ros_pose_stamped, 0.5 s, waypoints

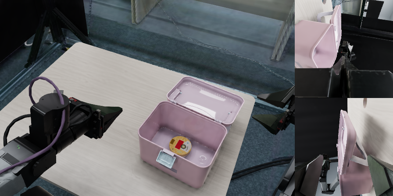R 557 -171 111, 32 94 -10, -4 -9 -99, 82. L 273 166 220, 96 -9 -28, 28 -2 96, 0. Camera -120 -113 771, 62 30 -73, 44 -90 0
right_pose: {position: {x: 0.5573, y: -0.1707, z: 0.1106}, orientation: {x: -0.732, y: 0.122, z: -0.107, w: 0.662}}
right_gripper: {position: 0.0817}
left_pose: {position: {x: 0.2732, y: 0.1662, z: 0.2205}, orientation: {x: 0.590, y: 0.539, z: 0.404, w: 0.445}}
left_gripper: {position: 0.0000}

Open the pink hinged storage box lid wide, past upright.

right_pose: {position: {x: 0.5474, y: -0.1822, z: 0.1077}, orientation: {x: -0.723, y: 0.122, z: -0.086, w: 0.675}}
right_gripper: {position: 0.0819}
left_pose: {position: {x: 0.2733, y: 0.1662, z: 0.2205}, orientation: {x: 0.590, y: 0.539, z: 0.404, w: 0.445}}
